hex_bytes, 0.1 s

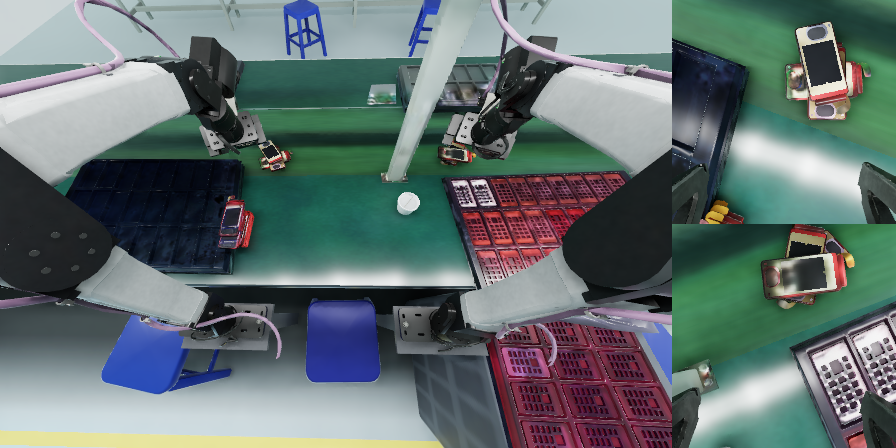R 336 386 399, 19 87 46, 92 0 -39, 90. L -258 378 409, -19 87 46, 94 2 35, 81. Camera 558, -2 91 42, 100 2 0

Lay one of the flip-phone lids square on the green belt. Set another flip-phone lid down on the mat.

81E7FA8727D580A83500080383C85D8218087CC191
